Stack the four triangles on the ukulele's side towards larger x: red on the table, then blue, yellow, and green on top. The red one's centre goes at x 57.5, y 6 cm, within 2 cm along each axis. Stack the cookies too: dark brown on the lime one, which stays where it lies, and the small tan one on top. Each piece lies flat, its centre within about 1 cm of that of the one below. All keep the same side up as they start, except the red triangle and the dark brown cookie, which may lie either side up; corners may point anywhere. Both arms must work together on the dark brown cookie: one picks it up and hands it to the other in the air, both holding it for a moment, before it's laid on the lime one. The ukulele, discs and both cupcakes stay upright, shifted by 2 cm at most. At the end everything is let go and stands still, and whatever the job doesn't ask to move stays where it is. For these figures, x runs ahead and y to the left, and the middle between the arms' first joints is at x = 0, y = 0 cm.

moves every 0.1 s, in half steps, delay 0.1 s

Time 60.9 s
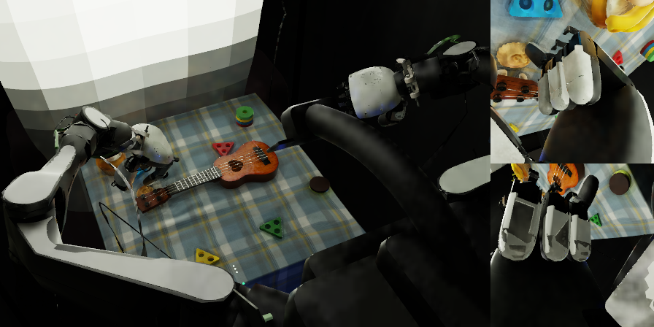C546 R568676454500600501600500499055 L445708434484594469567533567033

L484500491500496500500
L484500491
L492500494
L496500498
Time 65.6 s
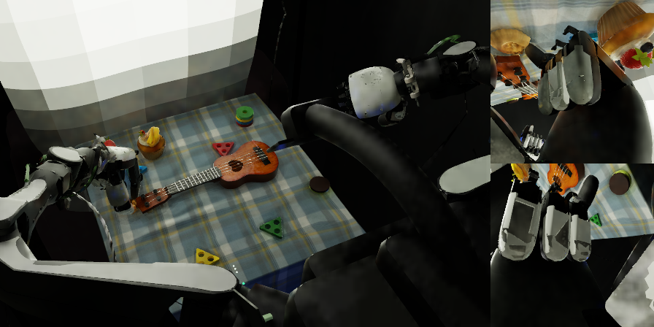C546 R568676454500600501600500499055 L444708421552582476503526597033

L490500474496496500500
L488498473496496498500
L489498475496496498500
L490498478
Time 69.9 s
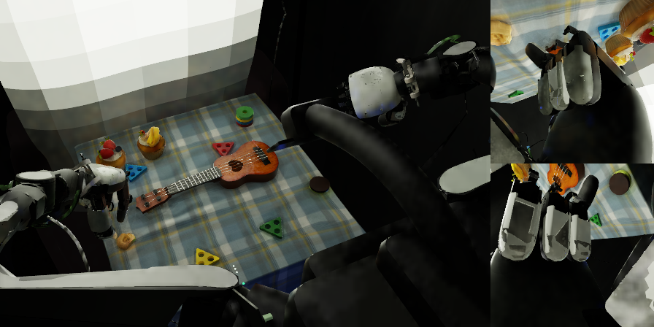C546 R568676454500600501600500499055 L441702402543586473516523596035

L499504506516536507500
L502504505516536507500
L502506505515536507500
L501506507515536505500
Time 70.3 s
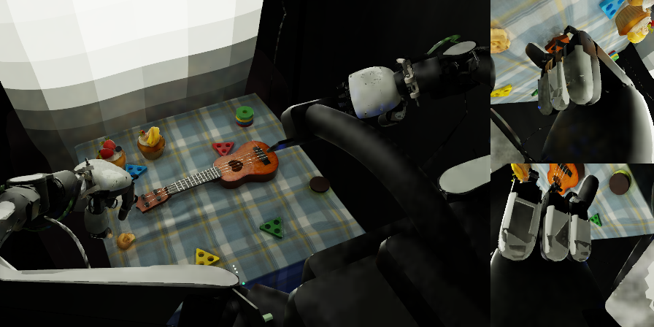C546 R568676454500600501600500499055 L440703403530592474538514591036

L500504509515536505500
L499504506515534507500
L501504507516536507500
L501506507516536507500
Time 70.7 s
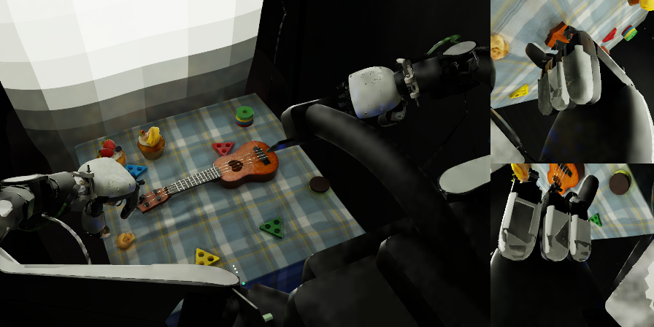C546 R568676454500600501600500499055 L440703405519596479559506580036

L501506507516536507500
L501506507516536507500
L501506507515536507500
L499506506515536507500
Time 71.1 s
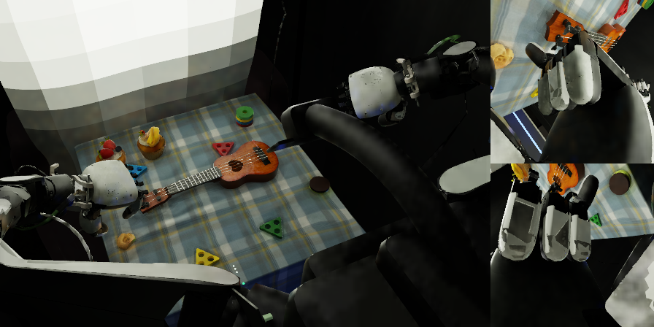C546 R568676454500600501600500499055 L440704406508599487577502563036

L500504509516536507500
L500504509516536507500
L500504509516536507500
L503504508509522504500
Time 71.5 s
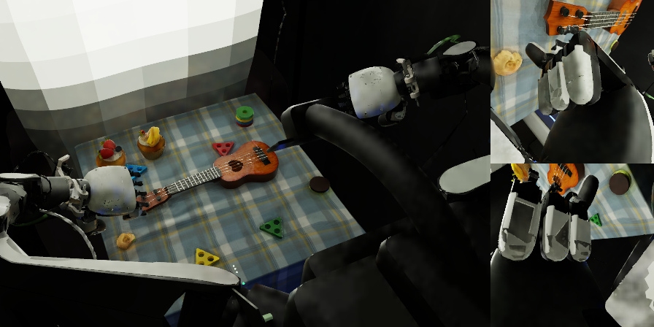C546 R568676454500600501600500499055 L439704407500600497591501542036

L504502506502506501500
L503500503
hold
hold
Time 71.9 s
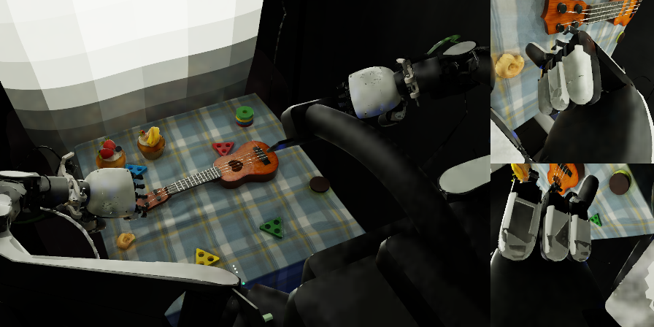C546 R568676454500600501600500499055 L439705407498600500593502536036

hold
L510506498501500498471
L516512494501500498471
L514520493499500497480
L507524494498502499494
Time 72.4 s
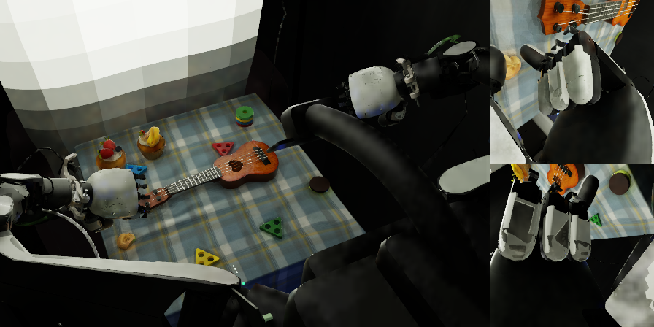C546 R568676454500600501600500499055 L441706407499600501593500537014

L502522496
L501518498
L503518499
L502516501
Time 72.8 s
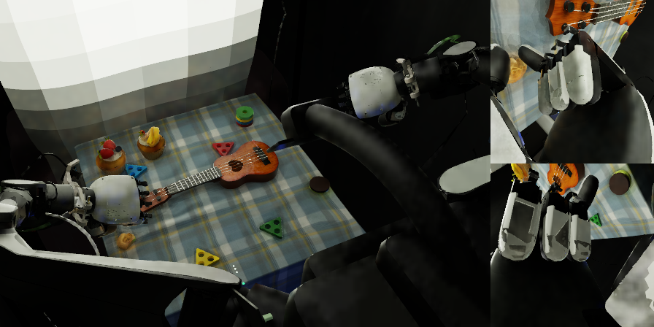C546 R568676454500600501600500499055 L441709407499600500593501536011

L503516499
L502516501
L501514498
L501508498
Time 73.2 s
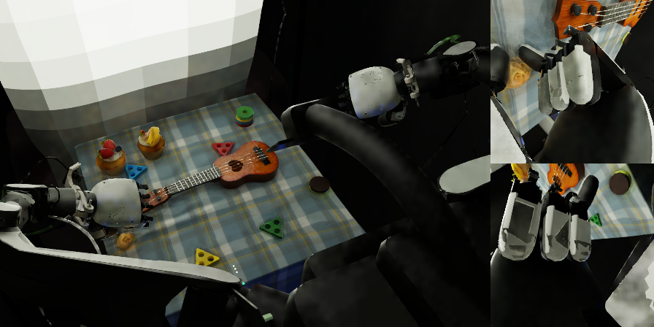C546 R568676454500600501600500499055 L441711407499600500593501536011

L503506499
L503506499
L503506499
L503506499
L503506499
L503506499
L503504499
L502504501
L502504501
L503504499
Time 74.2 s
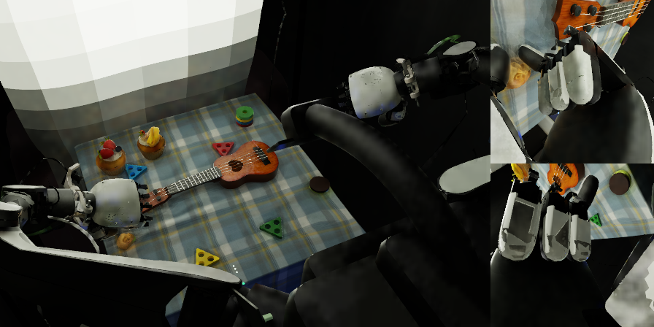C546 R568676454500600501600500499055 L441711407500600501593500536011

L503504499
L502504501
L500504500
L502504501
L502508501
L502512501
L502512501
L503512499
L503512499
L503510499
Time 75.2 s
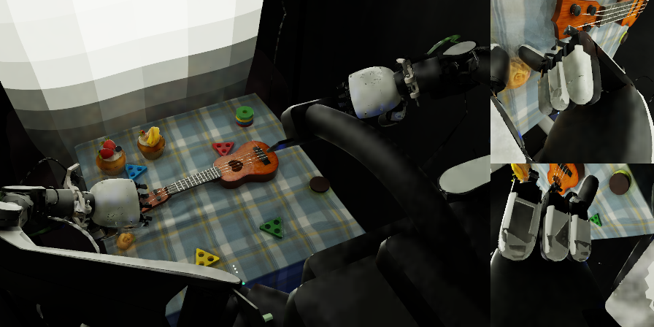C546 R568676454500600501600500499055 L441711407501600501593499536011

L502510501
L502512501
L502510501
L502510501
L502512501
L502510501
L503510499
L503512499
L502510501
L507502485
L513496471
L519496452
L525498434496506500500
